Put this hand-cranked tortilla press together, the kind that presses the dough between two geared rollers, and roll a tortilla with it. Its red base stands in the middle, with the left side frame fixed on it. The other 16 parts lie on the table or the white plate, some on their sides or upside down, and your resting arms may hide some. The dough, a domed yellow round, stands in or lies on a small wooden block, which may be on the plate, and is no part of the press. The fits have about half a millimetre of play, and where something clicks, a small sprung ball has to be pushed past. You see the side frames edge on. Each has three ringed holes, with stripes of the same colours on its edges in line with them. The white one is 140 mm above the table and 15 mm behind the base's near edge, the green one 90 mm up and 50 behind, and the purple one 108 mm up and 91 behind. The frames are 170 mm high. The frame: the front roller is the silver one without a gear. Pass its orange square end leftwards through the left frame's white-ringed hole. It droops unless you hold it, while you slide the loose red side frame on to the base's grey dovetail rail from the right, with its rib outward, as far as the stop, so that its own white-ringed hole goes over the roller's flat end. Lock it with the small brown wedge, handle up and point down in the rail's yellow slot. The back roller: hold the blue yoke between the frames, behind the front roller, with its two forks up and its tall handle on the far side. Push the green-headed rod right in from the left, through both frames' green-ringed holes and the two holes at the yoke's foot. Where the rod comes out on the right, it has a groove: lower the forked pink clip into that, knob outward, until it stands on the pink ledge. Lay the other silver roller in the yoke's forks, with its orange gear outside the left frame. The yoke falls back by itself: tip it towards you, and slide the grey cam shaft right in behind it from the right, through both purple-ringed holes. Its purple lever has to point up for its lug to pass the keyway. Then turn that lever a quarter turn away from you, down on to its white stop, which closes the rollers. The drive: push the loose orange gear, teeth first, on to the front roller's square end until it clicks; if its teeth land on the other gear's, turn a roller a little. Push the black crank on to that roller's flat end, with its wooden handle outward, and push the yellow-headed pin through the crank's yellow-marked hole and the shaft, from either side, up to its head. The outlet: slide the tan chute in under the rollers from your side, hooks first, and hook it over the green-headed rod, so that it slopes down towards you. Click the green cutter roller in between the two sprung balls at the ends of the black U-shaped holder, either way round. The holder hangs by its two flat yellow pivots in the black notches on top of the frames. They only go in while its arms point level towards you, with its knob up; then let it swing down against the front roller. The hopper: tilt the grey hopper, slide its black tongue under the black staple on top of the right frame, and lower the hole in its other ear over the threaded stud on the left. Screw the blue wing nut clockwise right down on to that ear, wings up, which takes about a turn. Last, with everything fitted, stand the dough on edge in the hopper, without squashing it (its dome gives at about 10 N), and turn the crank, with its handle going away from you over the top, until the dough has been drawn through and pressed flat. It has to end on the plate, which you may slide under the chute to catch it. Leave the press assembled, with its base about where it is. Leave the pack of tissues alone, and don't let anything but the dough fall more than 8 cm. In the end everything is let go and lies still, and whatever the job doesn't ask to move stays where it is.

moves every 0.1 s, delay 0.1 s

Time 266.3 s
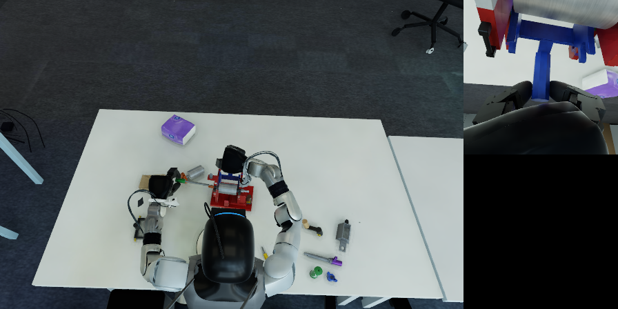C556 R503719394500577564400503496018e547702334 L452741383543568560513430570015e441734304

L496496500501498497490
L496496500501499497490
L496496500501499497490
L496496500501499497490
L496496500501498497490
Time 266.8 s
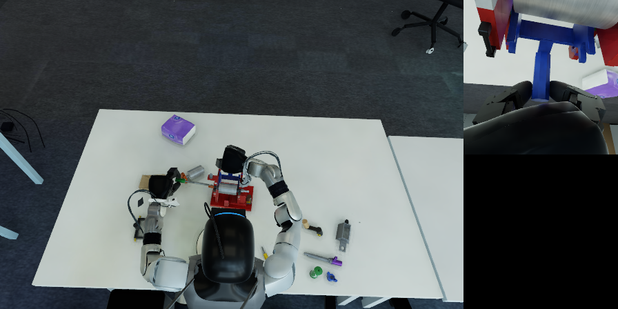C556 R503719394500577564400503496018e547702334 L452741383543567560513429570015e441734304

L496496500501498497490
L496497500501498497490
L496497500501499497490
L496497500501499497490
L497497500501499497490
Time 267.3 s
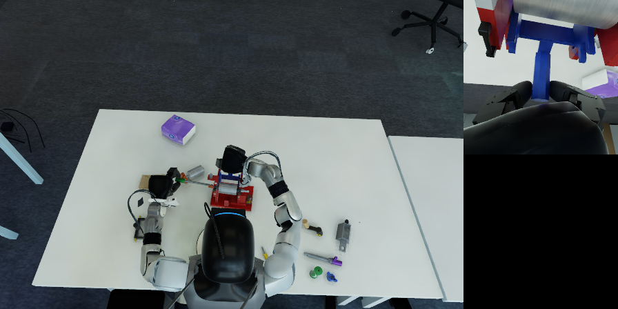C556 R503719394500577564400503496018e547702334 L452741383543567560513430570015e441734304

L496496500501498498490
L496496500501498498490
L496496500501498498490
L496497500
L497497500
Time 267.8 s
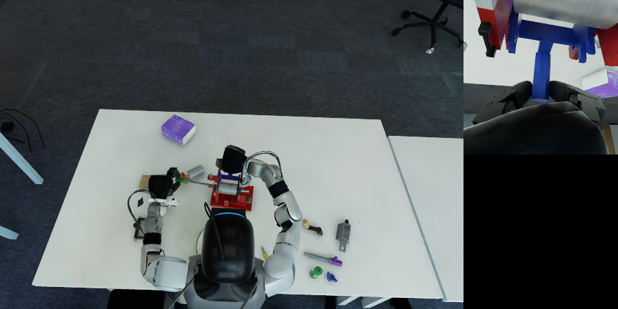C556 R503719394500577564400503496018e547702334 L452741383543567560512429570015e441734304

L497497500
L497497500
L497498500
L497498500
L497498500
L497498500
L497498500
L497498500
L498498500
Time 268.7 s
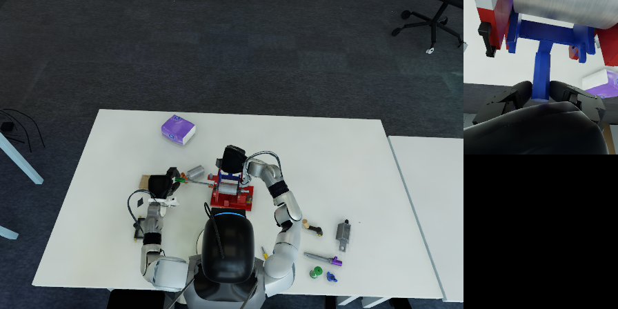C556 R503719394500577564400503496018e547702334 L452740383543567561511429570015e441734303

hold
hold
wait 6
R500500501499500501490 L502501498
R500501502 L505501497
R500501502 L508501497500500499490
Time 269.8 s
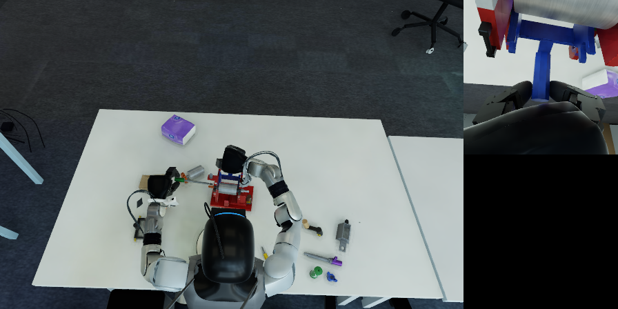C556 R503720394499577563400502496018e547702334 L452740383544566562509429569015e441734303

L509501497
L509502498
L509502498
L508502498
L508502498
